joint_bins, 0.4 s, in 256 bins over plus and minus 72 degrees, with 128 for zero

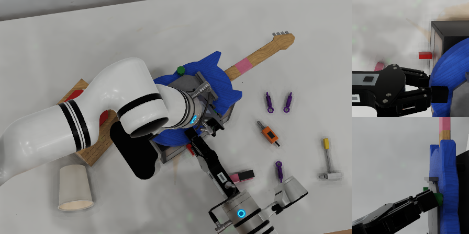R joints 9 116 -9 57 88 84 233, 325 -64 150, 94 35 2, 1 1 -100, 18. L joints -88 -97 147 73 -82 -54 170, 351 -111 179, 16 -39 -91, 93 36 1, 13. Camera 109 15 1037, 28 -6 -96, -22 -97 0

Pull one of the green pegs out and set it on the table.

128 128 128 128 128 128 128 0 127 131 126 130 126 126 128 0
